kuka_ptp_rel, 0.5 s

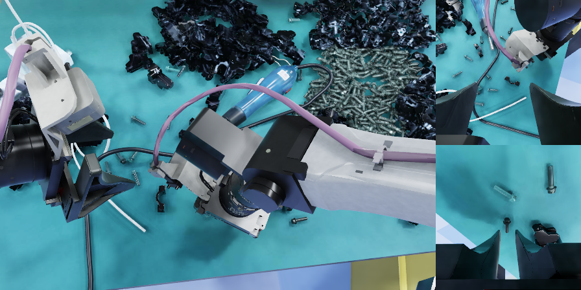R joints 52 97 59 -42 -2 -8, 179 -83 27, 9 15 -98, 87 -50 0, 21. L joints -26 63 43 -15 39 22, 237 89 175, 31 -84 -44, -94 -35 1, 74. Camera 54 11 562, 44 -12 -89, -11 -99 7

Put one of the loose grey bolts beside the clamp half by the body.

R: PTP_REL {A1 0.20, A2 0.42, A3 -0.63, A4 1.01, A5 0.24, A6 0.14}
R: GRIP(21.9)
L: GRIP(75.2)
